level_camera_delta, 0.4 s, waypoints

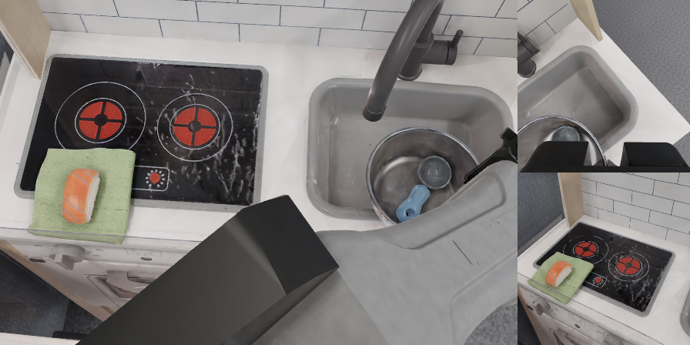R 211 555 196, 25 83 50, 75 16 -65, 4. Camera 675, 0 91 40, 100 0 0

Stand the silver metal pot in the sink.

R535502543501495500496
